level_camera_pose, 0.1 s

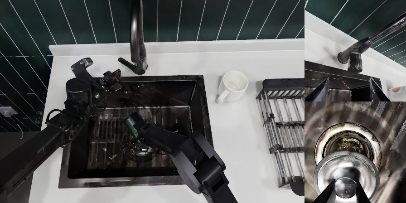R -33 995 327, -9 98 20, 91 0 42, 26. L -125 682 451, 36 34 87, 73 -68 -4, 55. Camera 829, 0 89 46, 100 0 0
R492749332491598520591500542026 L469671363536534587573432496055

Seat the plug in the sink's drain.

R492750333492598520591499542009
